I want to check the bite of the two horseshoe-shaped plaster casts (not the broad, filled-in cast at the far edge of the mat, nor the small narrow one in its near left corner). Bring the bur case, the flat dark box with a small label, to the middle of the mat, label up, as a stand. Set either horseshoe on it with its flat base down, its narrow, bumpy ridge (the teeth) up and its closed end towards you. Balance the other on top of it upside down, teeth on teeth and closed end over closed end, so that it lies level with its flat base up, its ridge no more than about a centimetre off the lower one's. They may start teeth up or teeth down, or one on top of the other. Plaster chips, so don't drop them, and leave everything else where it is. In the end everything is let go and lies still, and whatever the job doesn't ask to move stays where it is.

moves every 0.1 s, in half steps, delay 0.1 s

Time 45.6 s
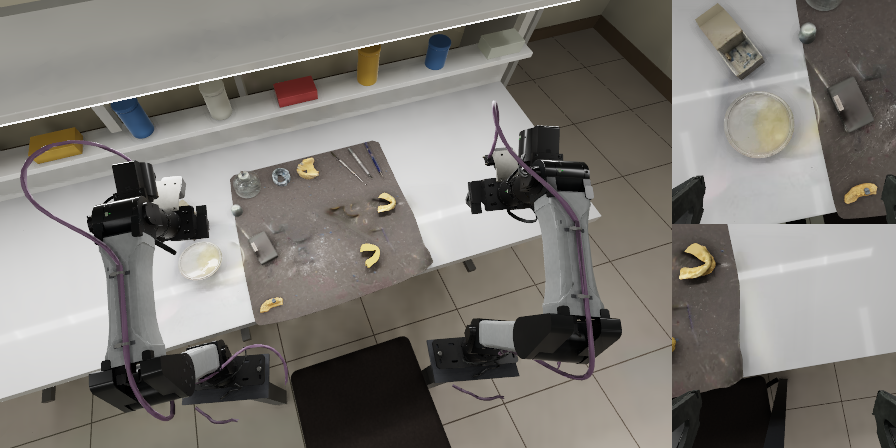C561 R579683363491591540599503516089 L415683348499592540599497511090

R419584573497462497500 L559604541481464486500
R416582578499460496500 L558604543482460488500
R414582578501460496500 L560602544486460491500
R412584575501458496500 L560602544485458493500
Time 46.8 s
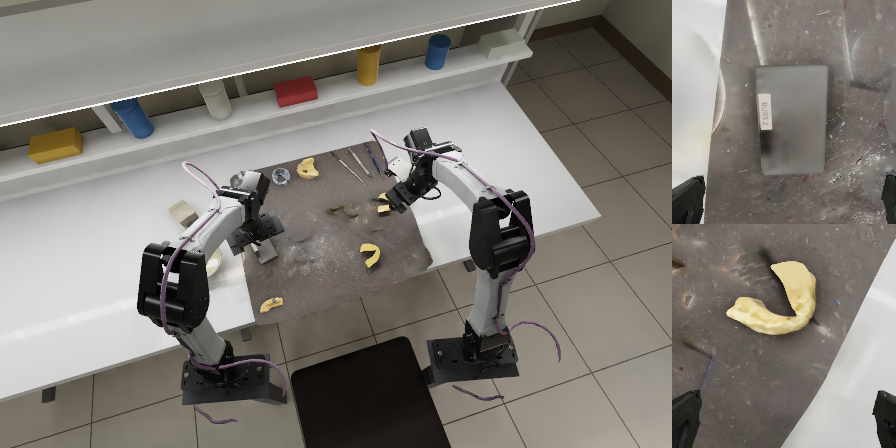C561 R541727392480597515573504568089 L442728361495599511587499550090

R470508516501484504500 L497502503499494504500
R479498510501488504500
R483498504501492504500
R485500503499492504500
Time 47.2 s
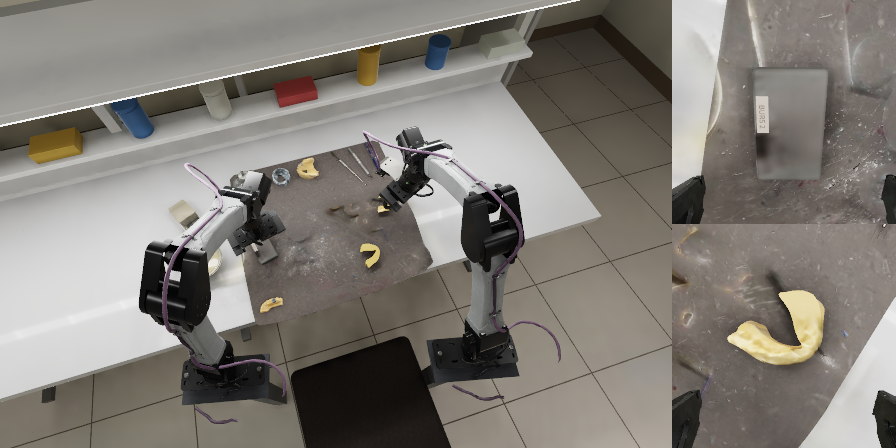C561 R539728394479597516570504571089 L442729362494599512586499552090

R485502501499494504500
R485502501499494504500
R488502499 L500496500
R490500500
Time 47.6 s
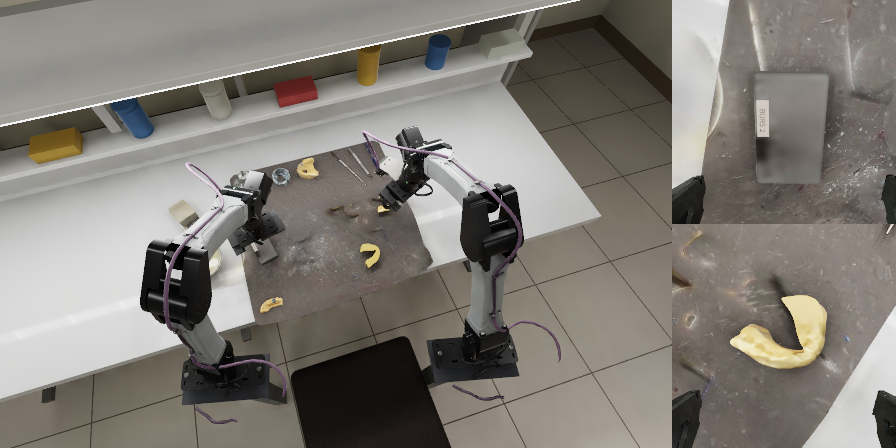C561 R538729394478596515569505572089 L442729362493599512585500552090

R496500499
hold
hold
hold
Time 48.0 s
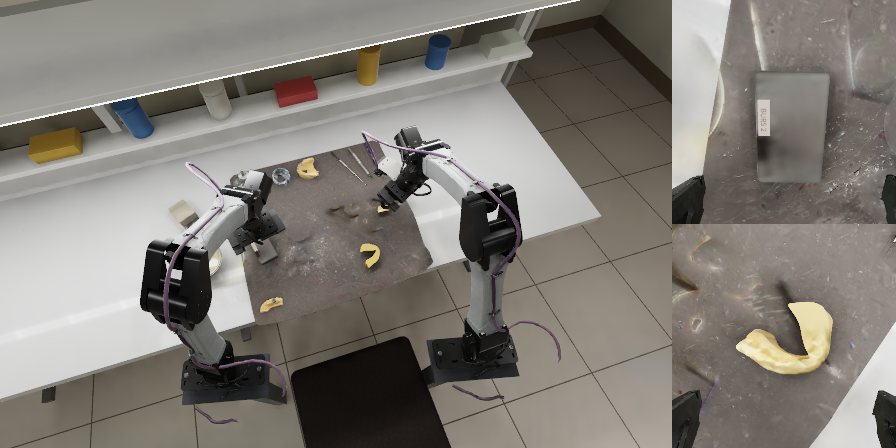C561 R537729395477596515568505573089 L442729362493599511585500552090

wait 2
L502512502
L500524502
L499542504500500500495
L497554503500500500495
L496558499500500500491
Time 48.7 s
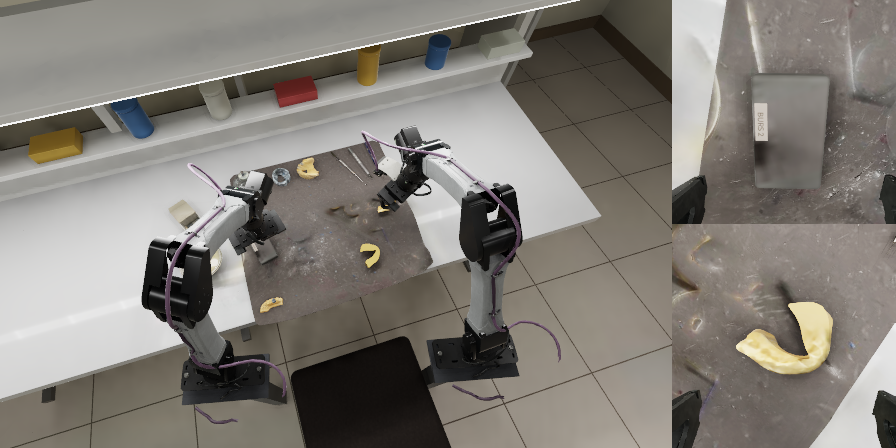C561 R537729395477596515568505573089 L442732362493599511585501552086

L496552501500500500492
L497540503502500498495
L497534505
L494530501
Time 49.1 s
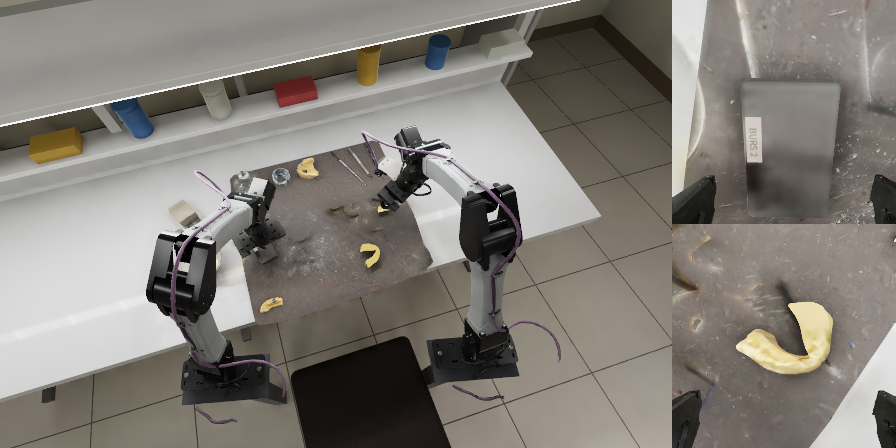C561 R537729395477596515568505573089 L442738363493599511585500552078

L494530499
L495530497
L495530495
L495528495
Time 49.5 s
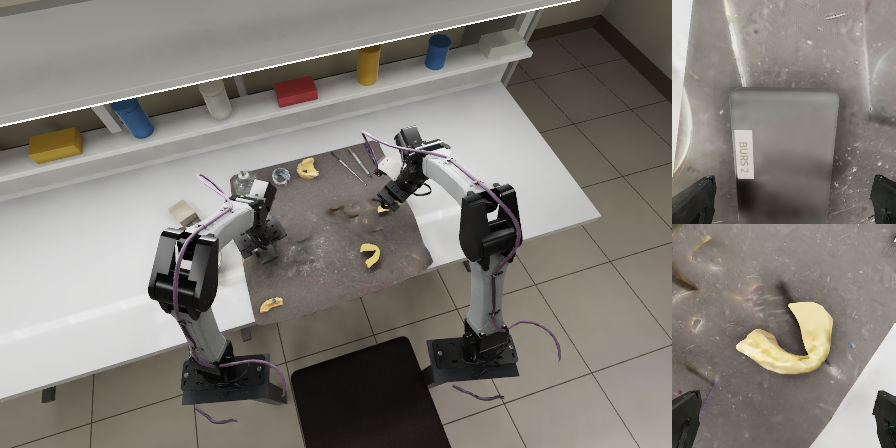C561 R537729395477596515568505573089 L442741364493599512585500552078

L493526492
L493520492498500500495
L493518492498500500495
L493514492498500500494
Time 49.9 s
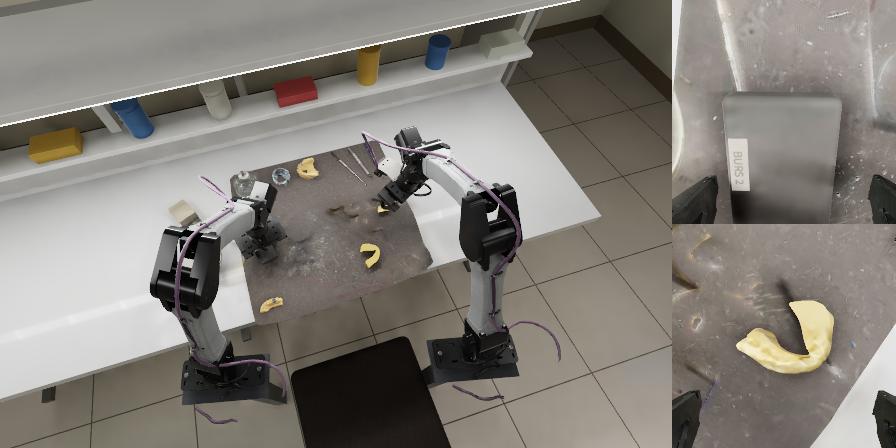C561 R537729394477596514568505573089 L442742364493599512585499552074

L494514491
L492514490
L492514490
L494512491
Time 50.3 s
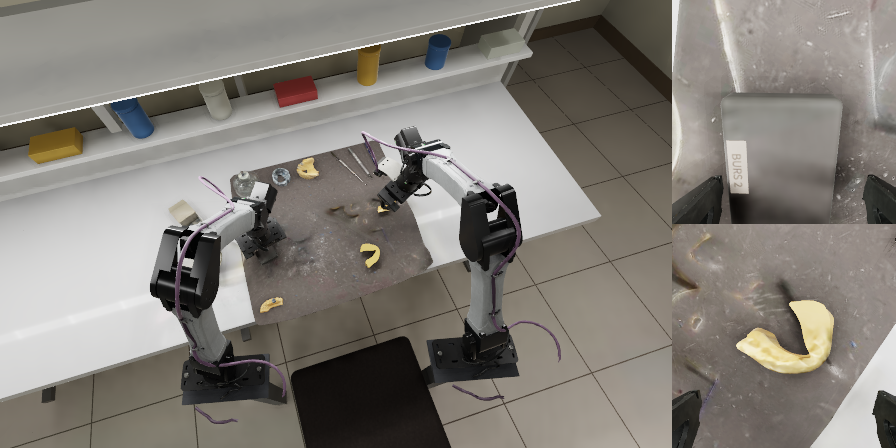C561 R537729394477596514568505573089 L442743364493599512585500552071

L495506495
L498502500498502500495
L500502500498502500495
L500500500500502500490
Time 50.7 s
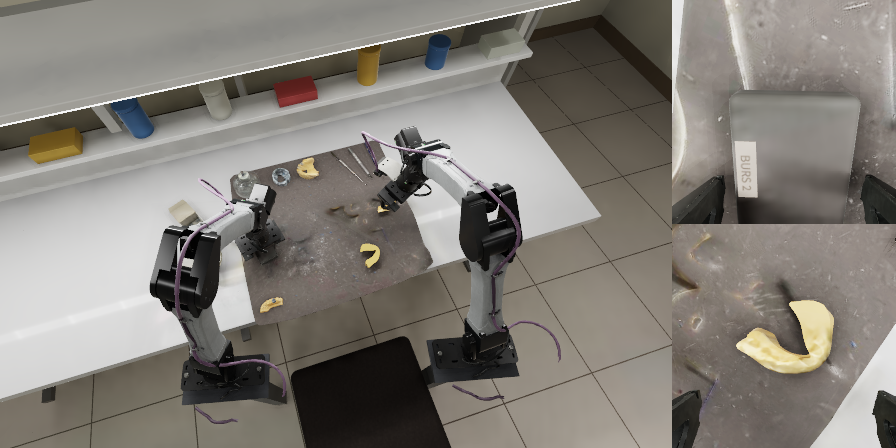C561 R537729394477596514568505573089 L441744363493599511585500552067

L502498500500502500490
L502496500500500498490
L502498500500500498490
L502498500500500498490
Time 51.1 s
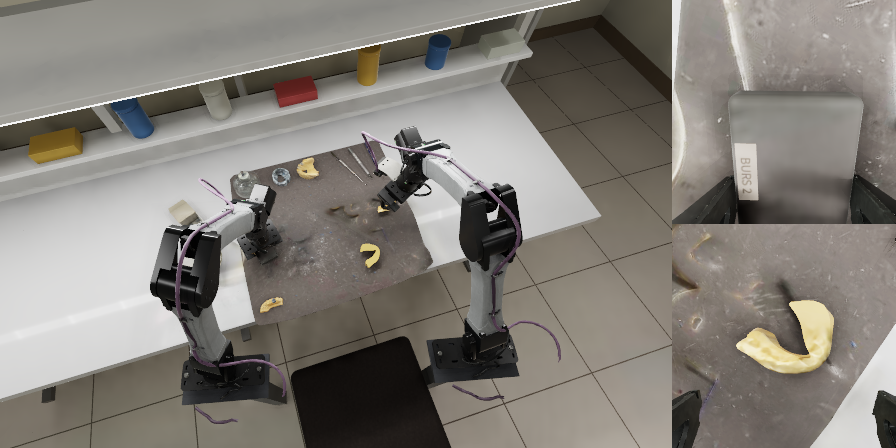C561 R537729394477596514568505573089 L441744363493599511586501552055

L502498500500500500490
L502498500500500500495
L502498500500500498495
L502498500500500498495
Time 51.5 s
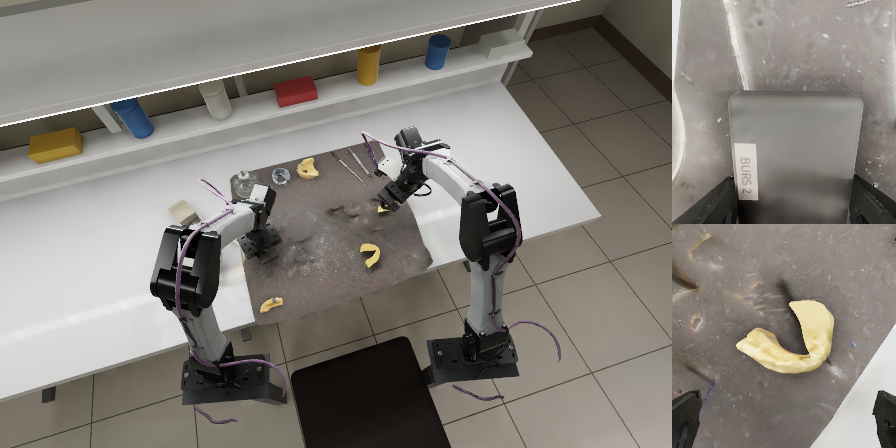C561 R537729394477596514568505573089 L441744363493599511586501552055

L502496500500500498505
L502498500
L500498502
L500496502
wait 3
L500494502
L500490502
L500474502
L500458502
L510430508502514500500
L523406517502528500500
L549418531502558500500
